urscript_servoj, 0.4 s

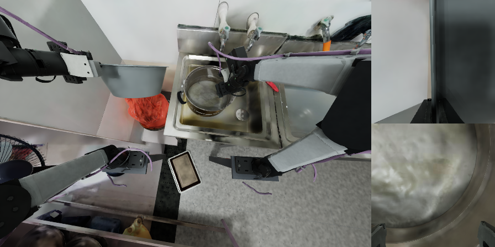R joints 22 110 69 -33 5 1, 379 -177 39, 29 1 -96, 33 -94 9, 69. L joints 23 72 65 -47 34 110, 326 346 250, 66 -33 -67, -71 0 -70, 5. Camera 43 17 542, 27 2 -96, 5 -100 -1
servoj([0.3773, 1.9283, 1.2051, -0.5729, 0.0939, 0.0101]) # right
rq_move(59) # right
servoj([0.4029, 1.2621, 1.1408, -0.8282, 0.5976, 1.9195]) # left
rq_move(242) # left

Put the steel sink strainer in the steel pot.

servoj([0.3148, 1.8697, 1.1924, -0.6786, 0.0135, -0.2387]) # right
rq_move(57) # right
rq_move(255) # left
